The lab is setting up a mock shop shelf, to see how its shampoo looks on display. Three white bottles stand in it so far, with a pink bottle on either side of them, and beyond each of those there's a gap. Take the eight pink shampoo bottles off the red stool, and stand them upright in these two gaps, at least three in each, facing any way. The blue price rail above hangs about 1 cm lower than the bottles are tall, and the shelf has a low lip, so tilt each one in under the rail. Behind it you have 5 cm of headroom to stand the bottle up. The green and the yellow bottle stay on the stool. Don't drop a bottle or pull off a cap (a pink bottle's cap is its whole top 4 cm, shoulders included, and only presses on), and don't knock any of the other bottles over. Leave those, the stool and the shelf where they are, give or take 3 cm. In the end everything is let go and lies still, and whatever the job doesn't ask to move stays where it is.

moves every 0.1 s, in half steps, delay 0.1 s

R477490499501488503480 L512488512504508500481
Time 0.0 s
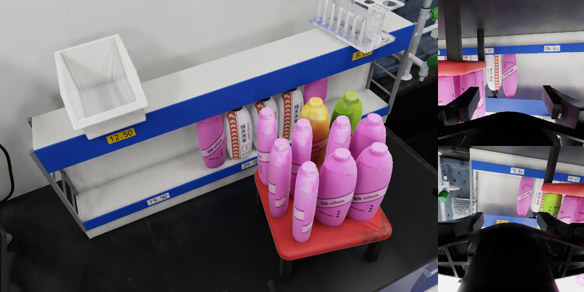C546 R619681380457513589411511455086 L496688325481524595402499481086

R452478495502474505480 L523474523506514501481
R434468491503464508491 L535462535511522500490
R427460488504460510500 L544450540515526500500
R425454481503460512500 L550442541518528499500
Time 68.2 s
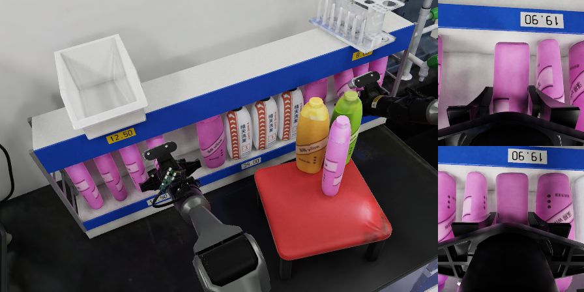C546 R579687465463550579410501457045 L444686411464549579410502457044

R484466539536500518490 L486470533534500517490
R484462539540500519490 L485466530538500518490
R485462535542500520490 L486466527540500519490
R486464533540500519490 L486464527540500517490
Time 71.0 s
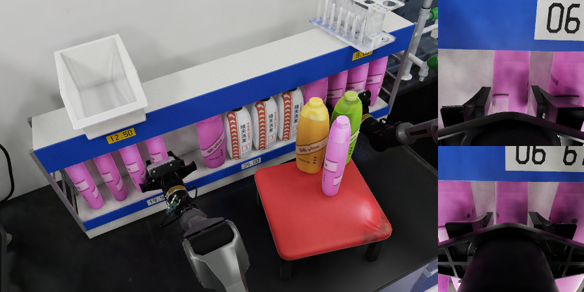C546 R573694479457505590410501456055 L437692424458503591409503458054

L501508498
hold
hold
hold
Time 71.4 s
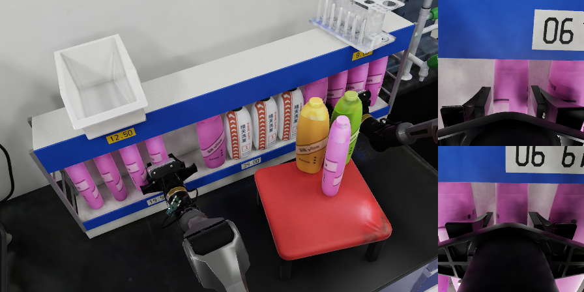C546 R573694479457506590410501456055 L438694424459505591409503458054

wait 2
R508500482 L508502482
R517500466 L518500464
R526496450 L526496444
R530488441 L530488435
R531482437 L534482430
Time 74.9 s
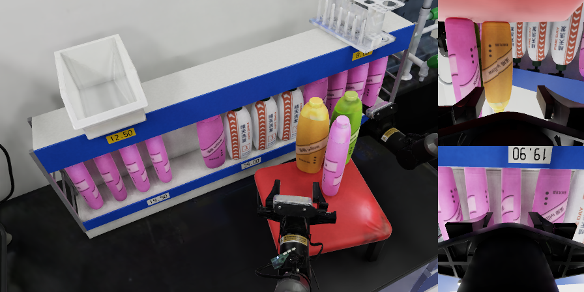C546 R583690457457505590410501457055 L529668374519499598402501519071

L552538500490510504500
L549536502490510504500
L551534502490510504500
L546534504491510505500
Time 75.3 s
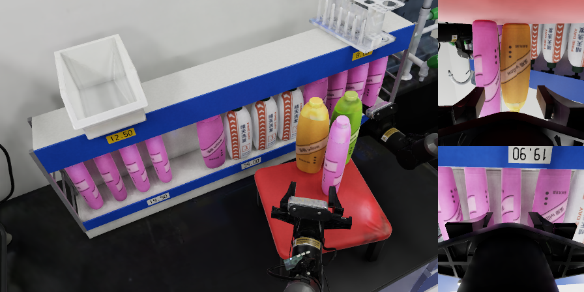C546 R583690457457505590410501457055 L537668372525500597403501525071

L536532507492508503500
L531532509492506503500
L531534509492506503500
L533534510491506505500
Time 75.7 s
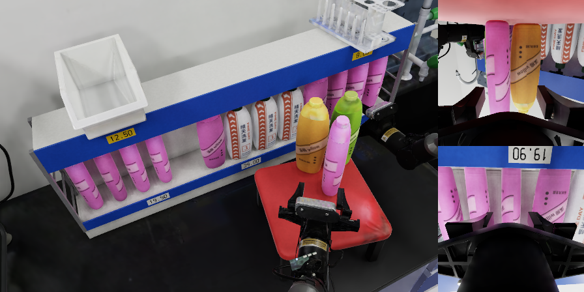C546 R583690457457505590410501457055 L541668371529500596404501529071

L533534510491506505500
L532536512491506505500
L530538511491506505500
L525540513491504505500
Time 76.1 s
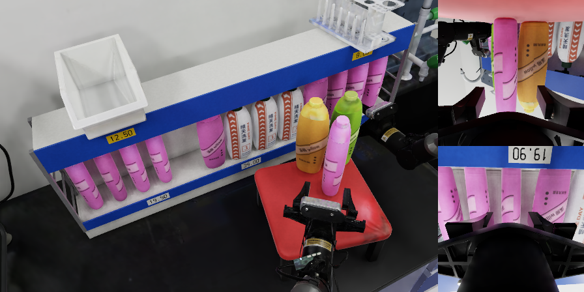C546 R583690457457505590410501457055 L543668370531500595405501531071

L521538513491502505500
L516536513491502505500
L516536513491502505500
L514536513491502505500
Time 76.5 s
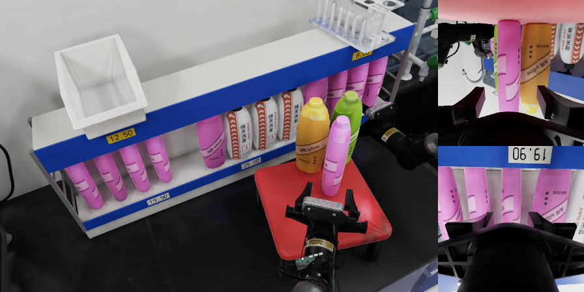C546 R583690457457505590410501457055 L544668370532500595405501532071

L513536514491500505500
L512530512494500504500
L508520506
L503508503
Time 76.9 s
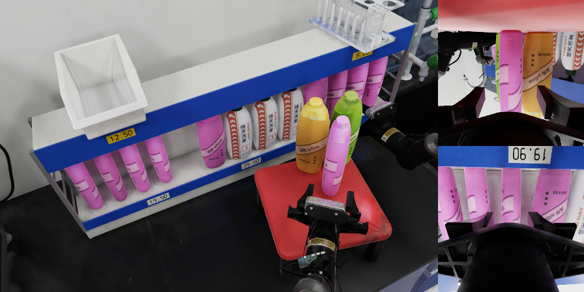C546 R583690457457505590410501457055 L546672371532504595405500532071

hold
hold
hold
hold
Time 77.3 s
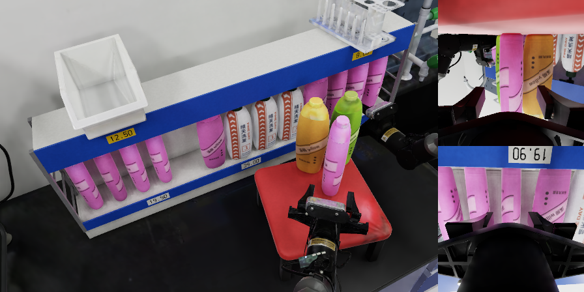C546 R583690457457505590410501457055 L546673372532504595405500532071

hold
hold
L508488523503504499500
L513476545506506496500
L521478563506506496500
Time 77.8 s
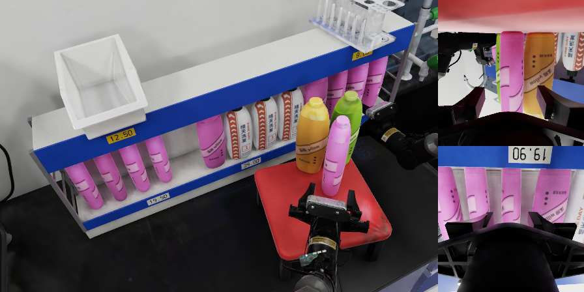C546 R583690457457505590410501457055 L547671374533502594406500533071

L522490570
L520508565497502501500
L516522559495500502500
L510524548493498501500
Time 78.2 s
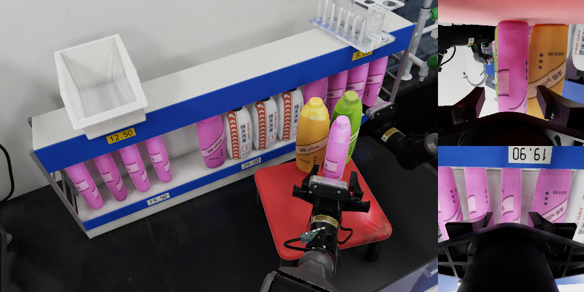C546 R583690457457505590410501457055 L552671386535501594406500535071

L507522540493498501500
L501510522496498500462
L495500511498498499462
L492492503498500499477
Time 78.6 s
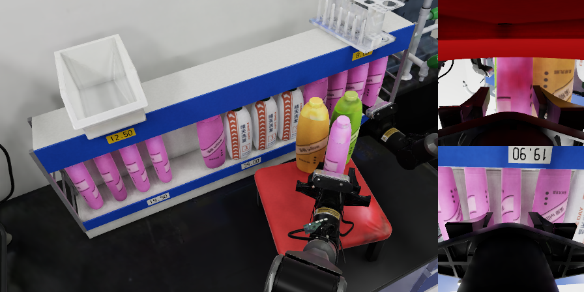C546 R583690457457505590410501457055 L554675391534504594406500534052

L496494500498500499489
L494494499498500499490
L494494499500500500490
L483476493
L476458485501498498490
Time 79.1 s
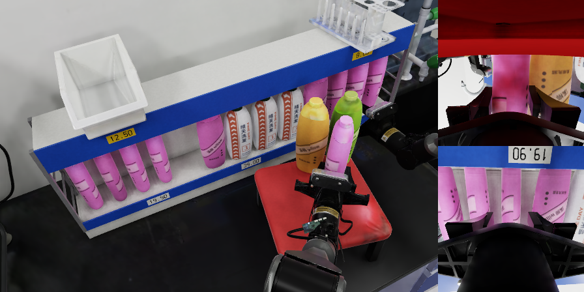C546 R583690457457505590410501457055 L553675391534505594406500534045

L461452479503494499490
L447444475507490499490
L434438476510488496490
L425430477515486496490
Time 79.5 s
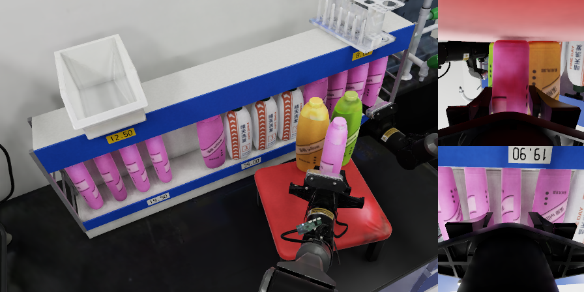C546 R583690457457505590410501457055 L548675388532512594405500532045

L416426477518484494490
L416420477520484493490
L415422479519484495490
L416428482517484496490
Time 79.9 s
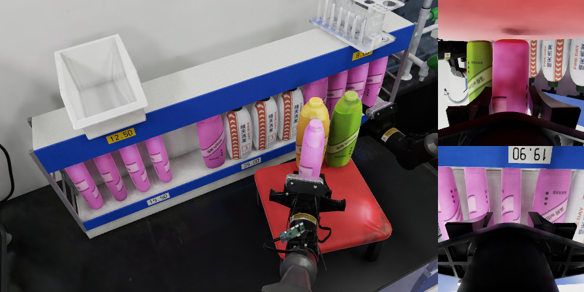C546 R583690457457505590410501457055 L534672384524514596403500524045

L416440484514482497490
L415448485510482498490
L416456488507480499490
L416464493503480499490
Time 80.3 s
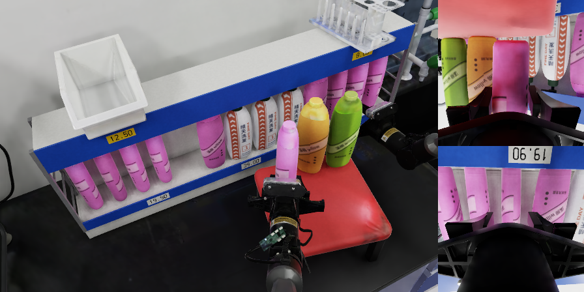C546 R583690457457505590410501457055 L520670381513517598401500514045

L417472495501478498490
L418480498498478499490
L421486501498478499490
L423490506498478499490
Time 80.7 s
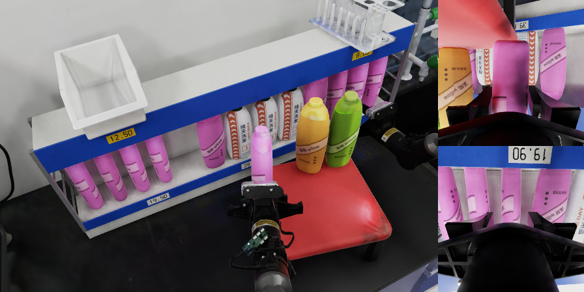C546 R583690457457505590410501457055 L506674379501528596400500501045

L425492512498480499490
L428496517498480499490
L431502523496482498490
L433508526496482498490
